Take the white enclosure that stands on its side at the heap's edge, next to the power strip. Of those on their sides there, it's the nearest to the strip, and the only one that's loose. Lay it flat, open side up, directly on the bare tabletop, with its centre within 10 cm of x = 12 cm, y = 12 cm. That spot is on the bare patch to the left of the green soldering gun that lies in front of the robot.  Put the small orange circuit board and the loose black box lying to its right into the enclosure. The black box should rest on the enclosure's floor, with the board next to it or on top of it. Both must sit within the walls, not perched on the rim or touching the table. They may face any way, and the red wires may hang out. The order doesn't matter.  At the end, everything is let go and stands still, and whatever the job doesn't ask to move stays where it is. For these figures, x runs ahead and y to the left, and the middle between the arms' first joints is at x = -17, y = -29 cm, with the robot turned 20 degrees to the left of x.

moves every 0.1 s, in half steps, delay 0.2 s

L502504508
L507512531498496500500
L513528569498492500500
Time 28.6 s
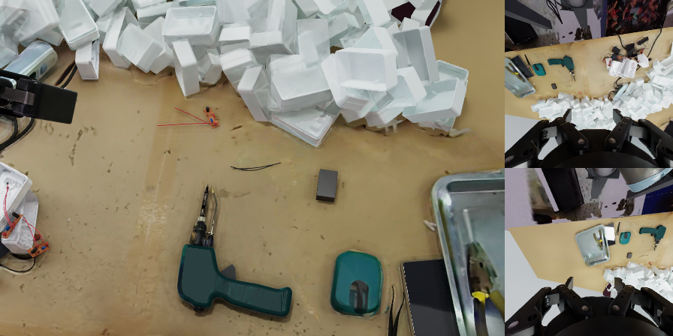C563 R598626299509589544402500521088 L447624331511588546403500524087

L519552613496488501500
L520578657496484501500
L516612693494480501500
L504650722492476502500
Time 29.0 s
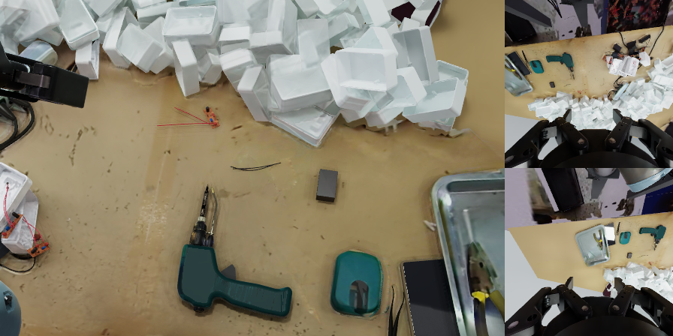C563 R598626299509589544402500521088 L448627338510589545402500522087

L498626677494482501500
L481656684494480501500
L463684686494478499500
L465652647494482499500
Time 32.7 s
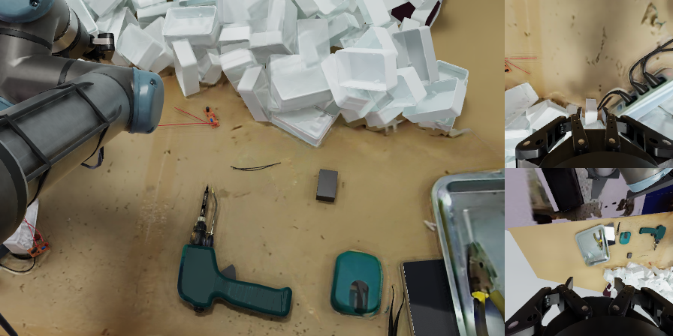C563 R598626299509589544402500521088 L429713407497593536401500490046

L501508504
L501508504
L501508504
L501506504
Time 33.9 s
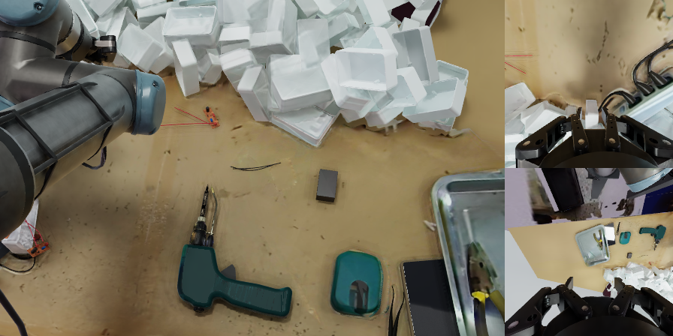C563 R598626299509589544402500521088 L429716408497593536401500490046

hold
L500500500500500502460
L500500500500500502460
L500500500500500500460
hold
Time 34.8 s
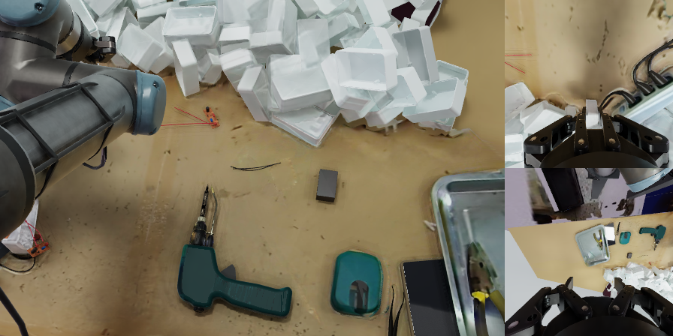C563 R598626299509589544402500521088 L429715408496593537401500490027

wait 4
L501500487
L503500477
L504500464
L507500456
L506500460
L505498458
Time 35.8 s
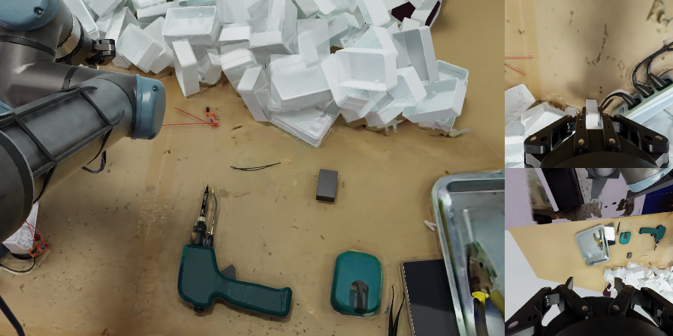C563 R598626299509589544402500521088 L429715406496593537401500490027

L505498456
L504498454
L506498452
L506498460
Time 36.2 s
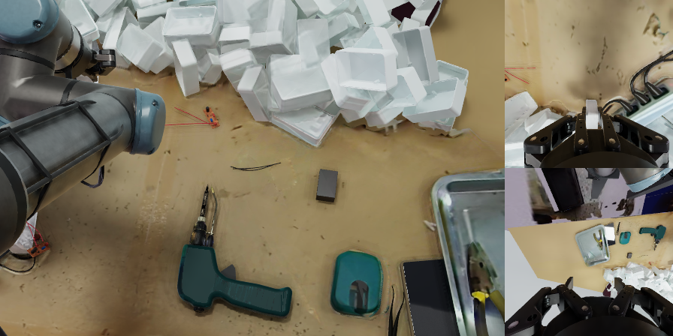C563 R598626299509589544402500521088 L430716400496593537401500490027

L505496458
L505496458
L506494454
L506494452
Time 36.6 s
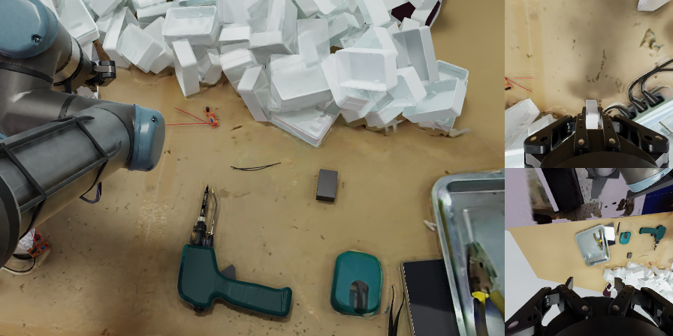C563 R598626299509589544402500521088 L430715396496593537401500490027

L506494460
L511480455497510486490
L517466449496520474490
L524450443493528461490
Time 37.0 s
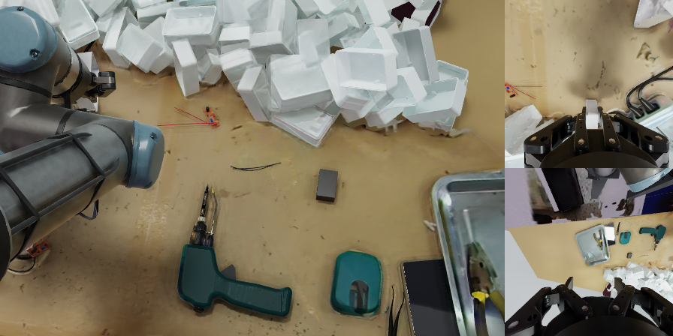C563 R598626299509589544402500521088 L431715390497593537401500490027

L528436441492534453490
L530426442491536449490
L533420444490538447490
L526434459493530459490
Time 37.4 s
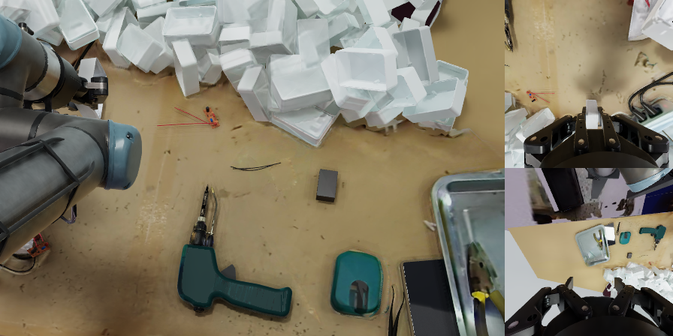C563 R598626299509589544402500521088 L434709383516593532401516502027

L517452474496520472490
L509470486499512484490
L505484493500506492490
L502490498
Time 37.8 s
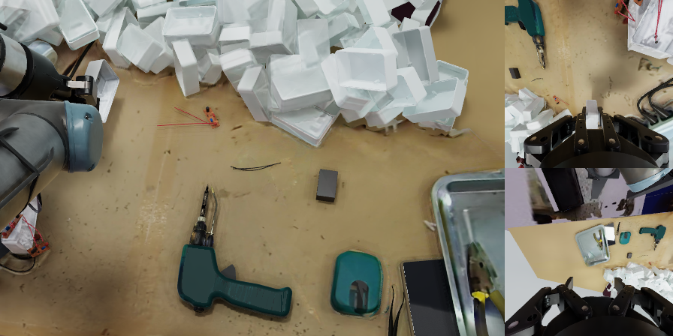C563 R598626299509589544402500521088 L437703379534590527406532512027

L500494498
L500494500
L500496500
L500496500
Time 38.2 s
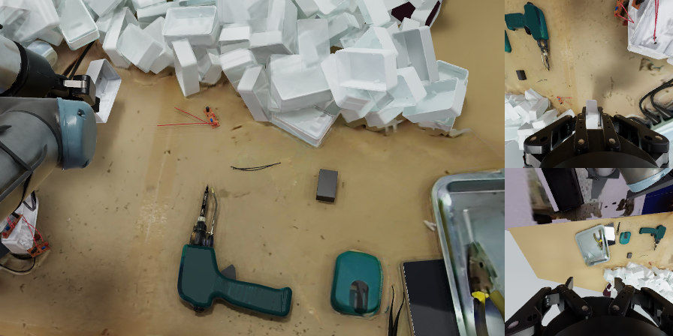C563 R598626299509589544402500521088 L437702378536589526407534513027

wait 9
L511510483497504495490
L540534438492516483490
L577560375486532464490
L609574314484544444490
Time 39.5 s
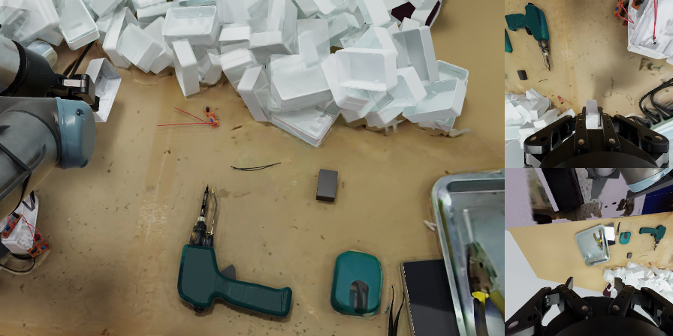C563 R598626299509589544402500521088 L438702378538589526407535514027

L629570275483550432490
L603550316488540443490
L594530324491534442490
L570514362494524454490
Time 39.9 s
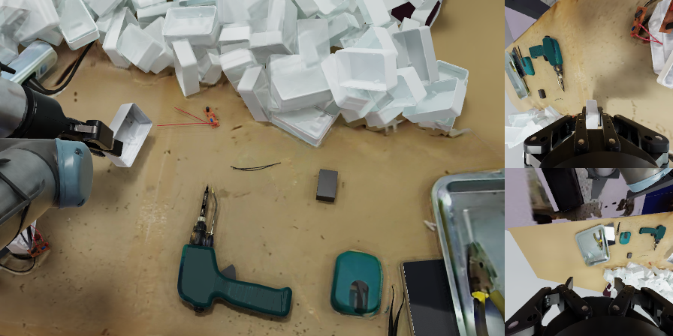C563 R598626299509589544402500521088 L449709360557581513419552525027

L548508401497516466490
L529504438497510478490
L515502466497504488490
L508502482499502494490
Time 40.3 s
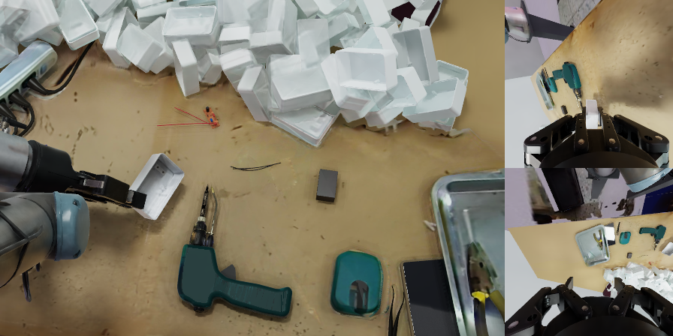C563 R598626299509589544402500521088 L459711342573568504434568532027

L504502491
L503504493
L501504496
L502504498
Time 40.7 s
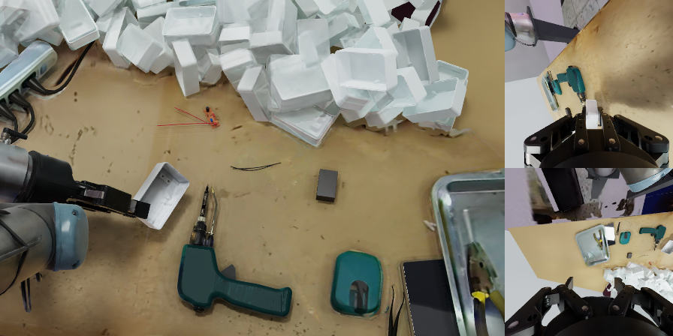C563 R598626299509589544402500521088 L460711339575566503437571533027

L500504498
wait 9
L502502498
L502506500
L500508500
L500508500
L500508500
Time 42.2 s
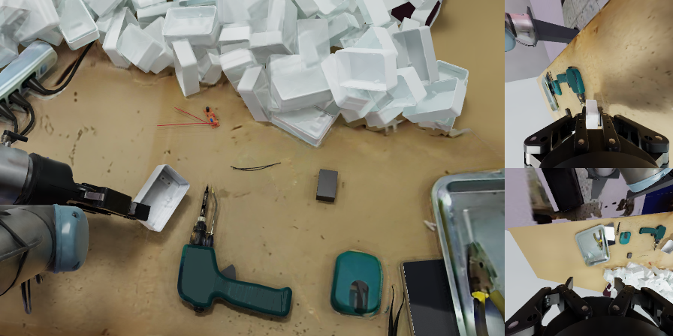C563 R598626299509589544402500521088 L460712339575566502437571533027

L500508500
L500508502
L500508502
L500508502
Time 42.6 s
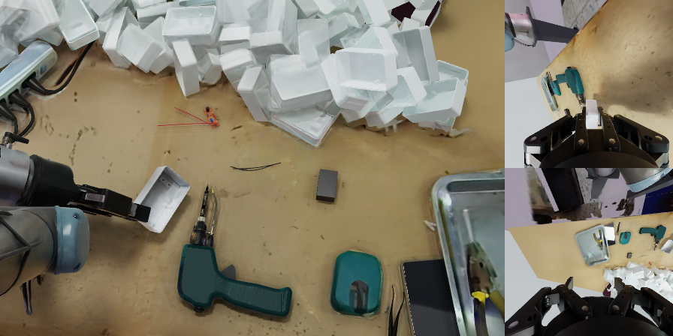C563 R598626299509589544402500521088 L460713339575566502437571533027

L500508500
L500508500
L500508500
L500508500
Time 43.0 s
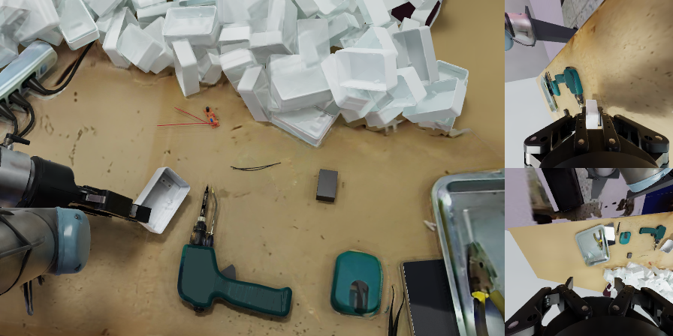C563 R598626299509589544402500521088 L460714339575566502437571533027

L500508502
L500506502
L500504502
hold
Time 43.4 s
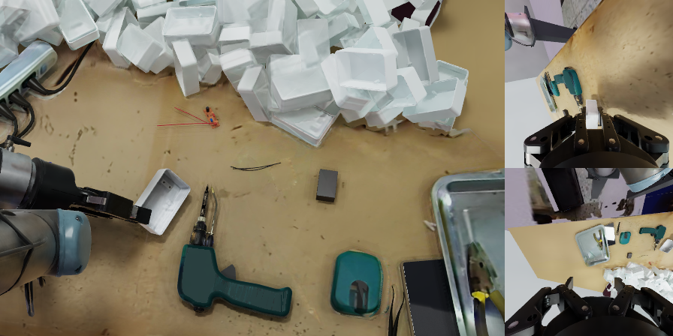C563 R598626299509589544402500521088 L460715339575566502437571533027

hold
hold
hold
L497500503500500500537
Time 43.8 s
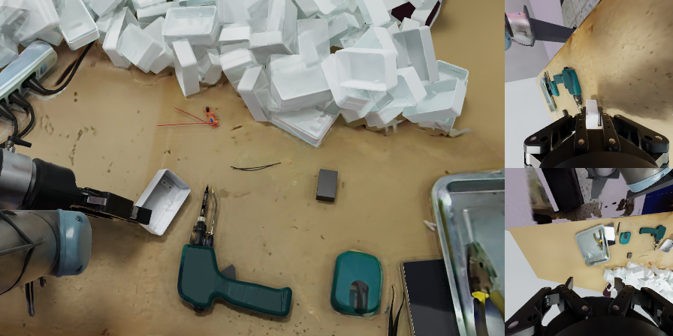C563 R598626299509589544402500521088 L460716339575566502437571533027

L491500504500500500537
L487500507500500500537
L484500510500500500537
L480500513500500500532
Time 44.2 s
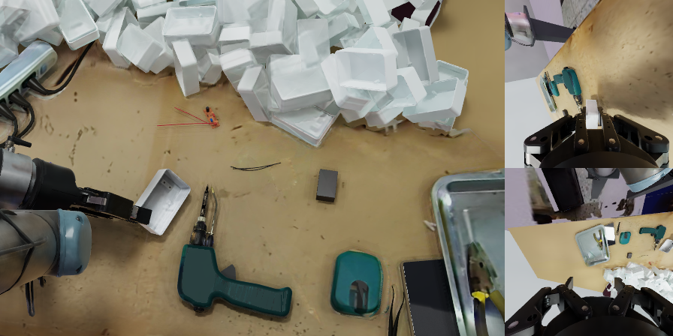C563 R598626299509589544402500521088 L460716339576565502438571533032

L476498513500500500518
L472496514
L471494517
L481466514503506503500
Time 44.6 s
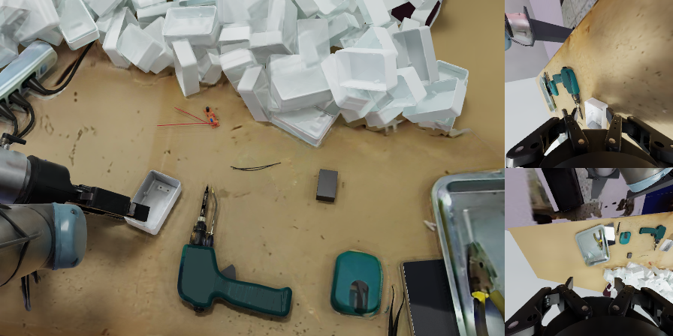C563 R598626299509589544402500521088 L457716340576566502438571533064

L491438514504512507500
L511420514510524516500
L529410512513534522500
L545408511516542527500
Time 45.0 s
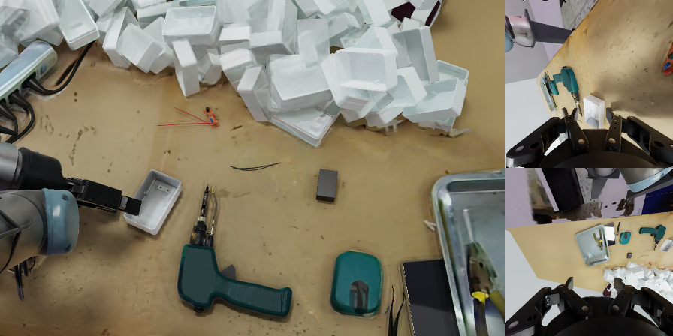C563 R598626299509589544402500521088 L455713342575566501437570534064

L554408511517546531500
L559408509517548531500
L561408509517550533500
L561408509519550533500
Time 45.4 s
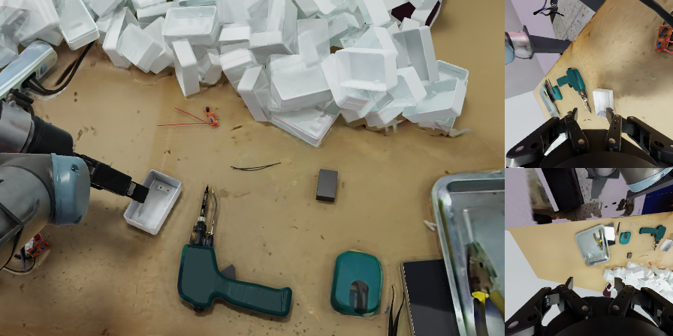C563 R598626299509589544402500521088 L459703343567574494437561548064

L561408509519550533500
L561408509519550533500
L561408509519552533500
L549430508513540524500
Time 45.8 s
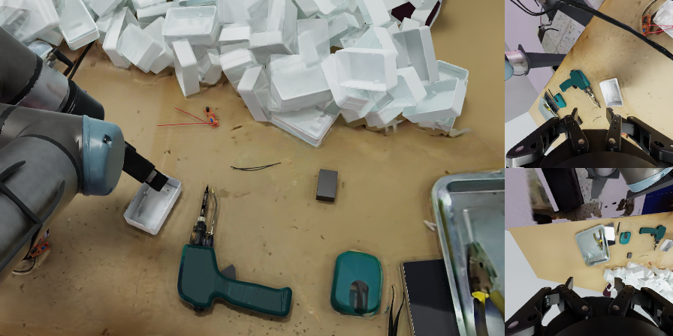C563 R598626299509589544402500521088 L467692345554583487441549565064

L534450505510528516500
L519470502506516509500
L509482502503508505500
L504490501
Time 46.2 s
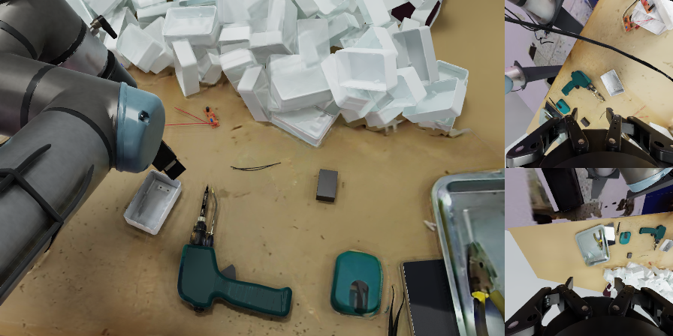C563 R598626299509589544402500521088 L473684346542589484449539577064

L502494502
L502494500
L500496500
L500496500
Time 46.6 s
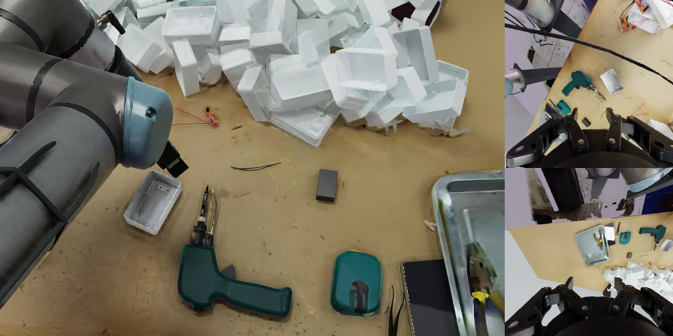C563 R598626299509589544402500521088 L474683346541590483450537578064

L500496500
L500496500
L500496500
L500496500
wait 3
L510508506501504504500
L537530519505518513500
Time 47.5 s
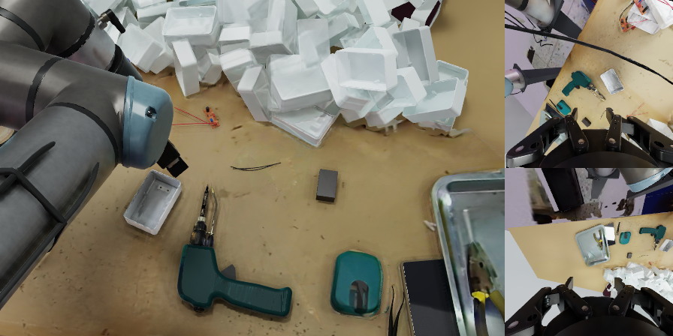C563 R598626299509589544402500521088 L474682346540590484450537579064

L578562536510538526500
L628598552515560542500
L677628561522580555500
L720646560530594561500
L682618546525578550500
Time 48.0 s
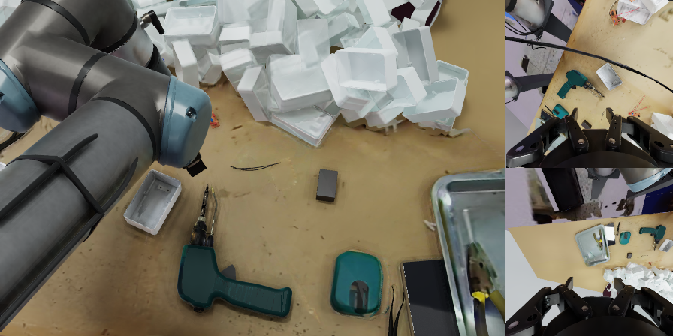C563 R598626299509589544402500521088 L481688349529594482458529586064

L702620533529580549500
L705614519531578546500
L705606508530576543500
L672588501526564535500
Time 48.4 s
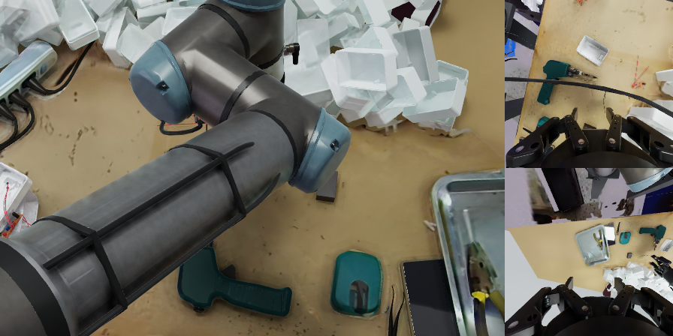C563 R598626299509589544402500521088 L505703356501599488486512598064

L622562496518544525500
L575538496511526514500
L538522498506514507500
L518512498503506503500
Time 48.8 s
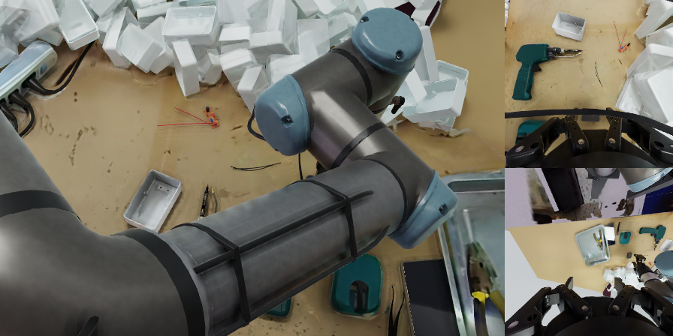C563 R598626299509589544402500521088 L527714357484599502514501599064

L508508498
L504506499
L502506500
L500506500
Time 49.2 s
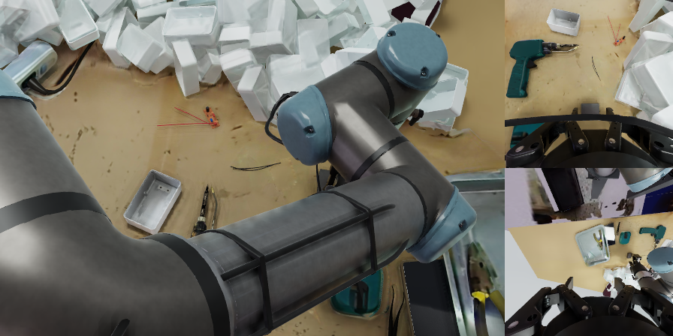C563 R598626299509589544402500521088 L529715356483598503516500599064

L500506500
L500504500
L500504500
L500504500
L500504500
L500504500
L498504500
L498504500
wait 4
L500506498
L497510497500496500500
L497512497
L497514495498494500500
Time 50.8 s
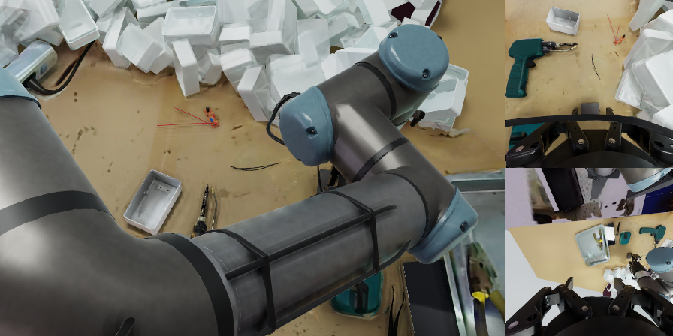C563 R598626299509589544402500521088 L530716356483598503516500599064

L497514495
L497514495498494500500
L497512497
L497512497
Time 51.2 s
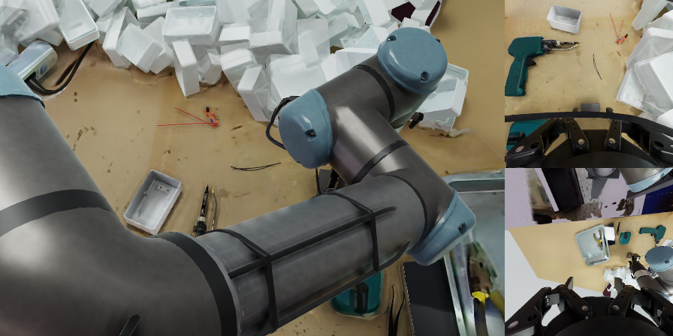C563 R598626299509589544402500521088 L530717356482598503514500599064

L498512498
L498510498
L498510498
L498510498
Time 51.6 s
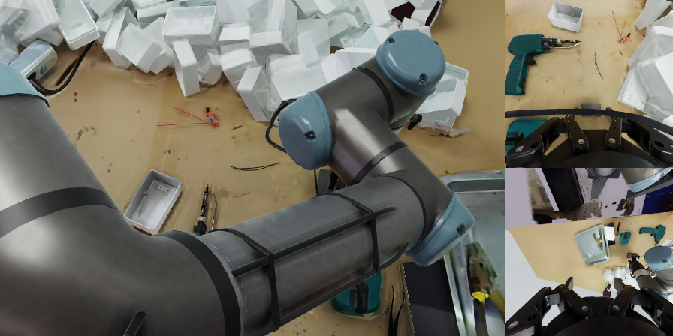C563 R598626299509589544402500521088 L529718356482598502513500599064

L498510498
L498510498
L498510498
L498510498
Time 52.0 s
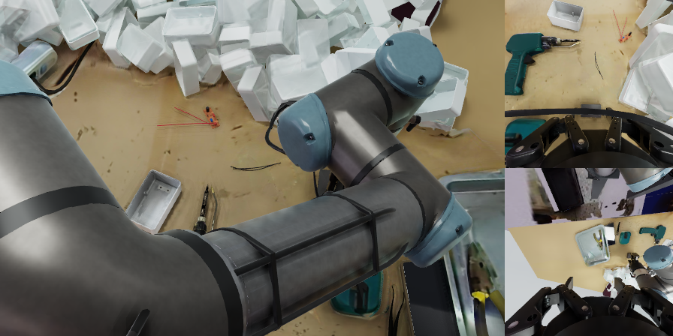C563 R598626299509589544402500521088 L529719356482598502513500599064

L498510498
L498510498
L498508498
L498506498
